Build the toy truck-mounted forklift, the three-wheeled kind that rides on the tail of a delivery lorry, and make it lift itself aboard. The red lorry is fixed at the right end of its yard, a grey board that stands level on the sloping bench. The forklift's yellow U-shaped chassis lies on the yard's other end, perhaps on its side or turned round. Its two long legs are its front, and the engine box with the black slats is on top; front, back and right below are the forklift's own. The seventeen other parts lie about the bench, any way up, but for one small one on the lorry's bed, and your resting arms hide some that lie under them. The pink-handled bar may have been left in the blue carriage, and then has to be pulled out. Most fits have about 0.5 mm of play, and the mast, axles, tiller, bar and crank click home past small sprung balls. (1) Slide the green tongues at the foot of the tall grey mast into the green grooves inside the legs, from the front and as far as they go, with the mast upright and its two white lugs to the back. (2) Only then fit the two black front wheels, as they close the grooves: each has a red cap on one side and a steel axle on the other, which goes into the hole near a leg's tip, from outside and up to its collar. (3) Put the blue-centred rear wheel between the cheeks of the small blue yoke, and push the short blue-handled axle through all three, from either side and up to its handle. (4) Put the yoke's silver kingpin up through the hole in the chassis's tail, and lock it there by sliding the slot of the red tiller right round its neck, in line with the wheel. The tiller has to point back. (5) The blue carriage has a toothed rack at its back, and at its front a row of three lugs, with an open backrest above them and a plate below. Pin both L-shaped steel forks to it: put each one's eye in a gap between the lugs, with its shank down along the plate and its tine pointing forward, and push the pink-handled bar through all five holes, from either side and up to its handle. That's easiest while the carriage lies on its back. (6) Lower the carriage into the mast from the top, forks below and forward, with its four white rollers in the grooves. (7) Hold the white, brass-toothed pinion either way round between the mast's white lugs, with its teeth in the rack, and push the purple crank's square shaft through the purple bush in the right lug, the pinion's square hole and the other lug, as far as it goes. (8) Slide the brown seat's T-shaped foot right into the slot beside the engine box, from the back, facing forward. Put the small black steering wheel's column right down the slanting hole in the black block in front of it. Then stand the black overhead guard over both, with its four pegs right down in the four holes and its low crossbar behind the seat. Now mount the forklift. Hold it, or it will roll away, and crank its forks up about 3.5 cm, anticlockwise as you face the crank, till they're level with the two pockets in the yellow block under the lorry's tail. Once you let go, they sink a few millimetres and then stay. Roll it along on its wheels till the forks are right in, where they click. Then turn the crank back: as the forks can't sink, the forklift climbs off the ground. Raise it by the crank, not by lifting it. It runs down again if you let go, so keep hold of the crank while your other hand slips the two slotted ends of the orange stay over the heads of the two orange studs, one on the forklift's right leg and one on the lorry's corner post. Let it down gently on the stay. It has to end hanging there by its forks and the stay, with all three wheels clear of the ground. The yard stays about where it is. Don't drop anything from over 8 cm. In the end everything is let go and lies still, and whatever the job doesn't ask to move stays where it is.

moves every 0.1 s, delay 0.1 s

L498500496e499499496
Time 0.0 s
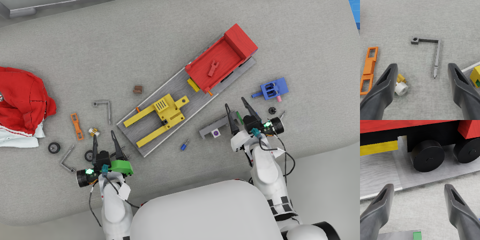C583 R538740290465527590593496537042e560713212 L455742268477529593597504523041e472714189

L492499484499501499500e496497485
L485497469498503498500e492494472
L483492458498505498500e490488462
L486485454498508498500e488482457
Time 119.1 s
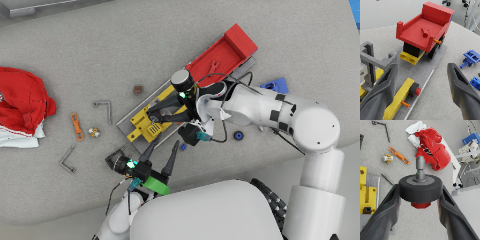C583 R489702276410540482457430557029e563669265 L497716265548509587587482454041e454710192

L500540507495518515500e487494526
L491538506495516515500e487492525
L483535506495514514500e487490523
L477530507494512513500e489490521
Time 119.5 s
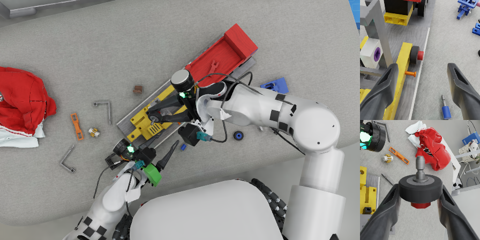C583 R489702276410540482457430557029e563669265 L496733267565528570574495433041e449707202

L475524507494509511500e491490518
L476517506495506509500e492491515
L480511505496504507500e494492511
L487506504498502504500e497495506
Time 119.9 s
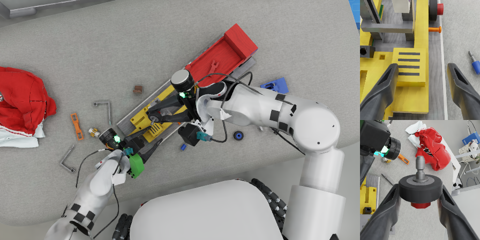C583 R489702276410540482457430557029e563669265 L486743269568545558565499424041e445703209

L495502502e499498502
hold
hold
hold
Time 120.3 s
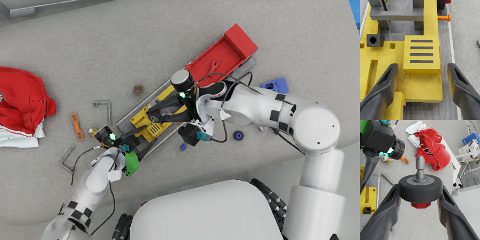C583 R489702276410540482457430557029e563669265 L485744269568546558565499424041e444702210

hold
L501500502
L501501502
L503501502
L503501502
L503501502
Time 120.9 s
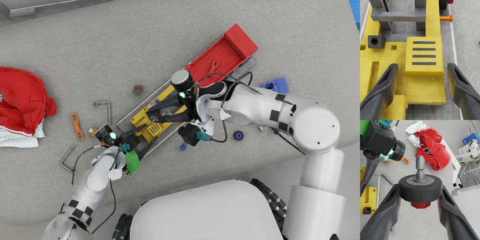C583 R489702276410540482457430557029e563669265 L485745270568546558565500424041e445703211

L502500501
L503500501
L503501502
L503502502
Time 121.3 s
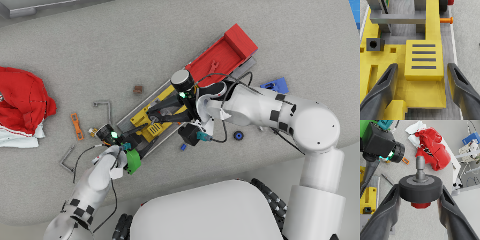C583 R489702276410540482457430557029e563669265 L485745270568546558565500424041e446703211

L503501502
L503501502
L503501502
L504501502
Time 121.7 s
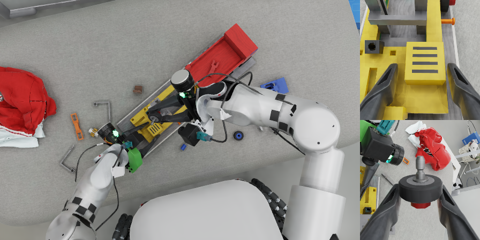C583 R489702276410540482457430557029e563669265 L486746271568546558565500424041e447703212

L504501502
L503501501
L503501501
L503501502
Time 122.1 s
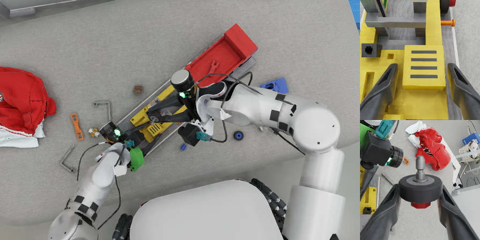C583 R489702276410540482457430557029e563669265 L487746272568546558565500424041e448704213

L503501503
L503500502
L503500501
L503501501
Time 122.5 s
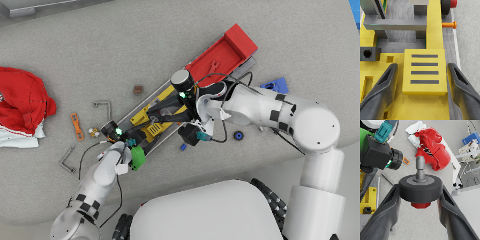C583 R489702276410540482457430557029e563669265 L488746273568546558565500424041e449704214

L503502502
L503501502
L503500501
L503500502
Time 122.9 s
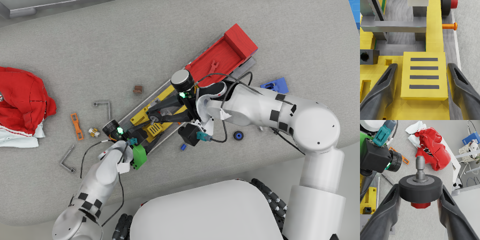C583 R489702276410540482457430557029e563669265 L489747273568546558565500424041e450704214

L502501502
hold
hold
hold
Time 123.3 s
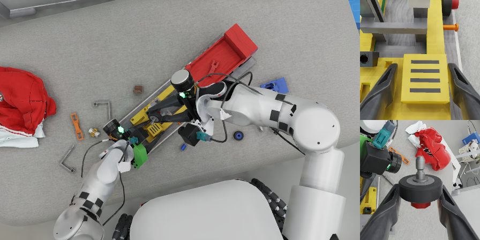C583 R489702276410540482457430557029e563669265 L489747274568546558565500424041e450704215

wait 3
L501500500500500500460
L500500500500500500460
L500500500500500500473
L500500500500500500473
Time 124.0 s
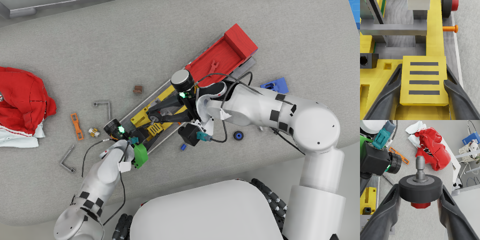C583 R489702276410540482457430557029e563669265 L489747274568546558565500424028e450704215

L500500500500500500473
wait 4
L500497500
L500495500
L499492500
L499490500
L499491500
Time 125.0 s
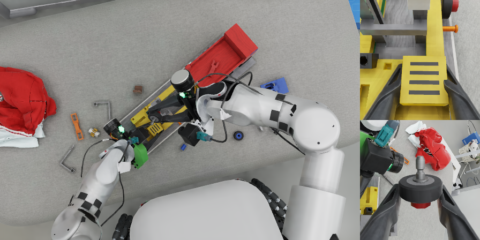C583 R489702276410540482457430557029e563669265 L490744274568546557564500424028e449704214

L499492500
L499496500
hold
hold
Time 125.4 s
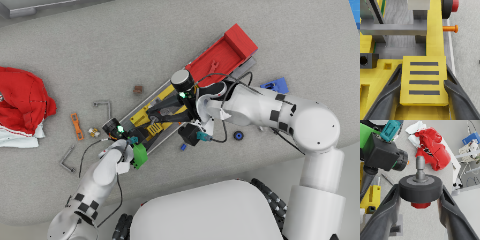C583 R489702276410540482457430557029e563669265 L489742274568546557564500424028e447703214

hold
L498497499504501503490e496497499
L493491497514508511490e486490500
L489483492524516518490e477481500
L486479484528521519490e472474498
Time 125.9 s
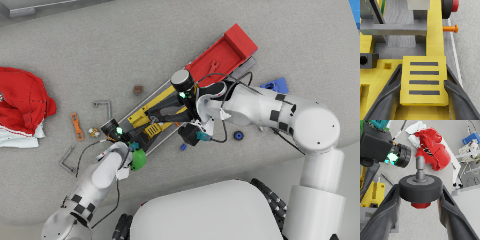C583 R489702276410540482457430557029e563669265 L488740272568545558557518420028e443700213

L488480475526524516490e472471495
L490484472520522512490e478474494
L493489480512514507490e486483495
L497495492505505503490e495493498
